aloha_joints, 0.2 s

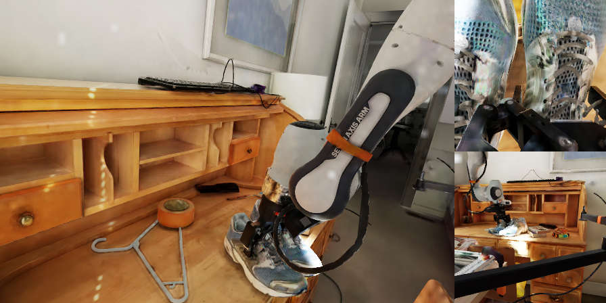R joints -6 28 -3 -131 -4 171 12, 571 -88 55, 19 -5 -98, 29 96 0, 80. Camera 362 466 456, 50 -83 -26, -84 -54 10
[-0.104, 0.494, -0.048, -2.279, -0.072, 2.989, 0.211, 0.96]

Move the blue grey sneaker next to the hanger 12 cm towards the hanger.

[-0.101, 0.494, -0.054, -2.276, -0.074, 2.980, 0.211, 0.48]
